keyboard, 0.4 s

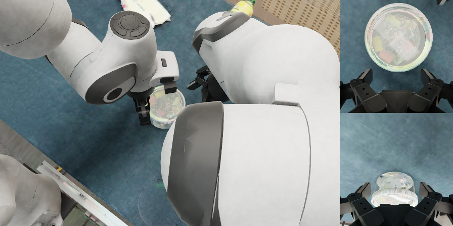R 56 846 410, -55 84 1, 2 3 -100, 85. L -70 844 404, 0 100 0, 18 0 -98, 85. Camera 902, 0 91 41, 100 0 0

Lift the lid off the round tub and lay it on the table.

R> r2 w2 q2 l1 L> r1 w2 e3
